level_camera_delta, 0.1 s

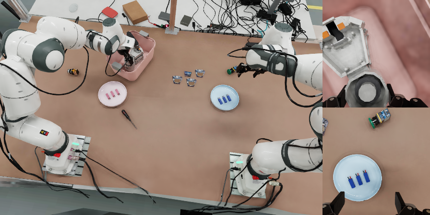R 497 903 602, 0 100 0, 100 0 -3, 85. L -203 1043 812, 14 98 10, 54 1 -84, 66. Camera 1122, 1 91 41, 100 -2 0

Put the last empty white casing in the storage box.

R500500500500500500501 L500500500500500500465
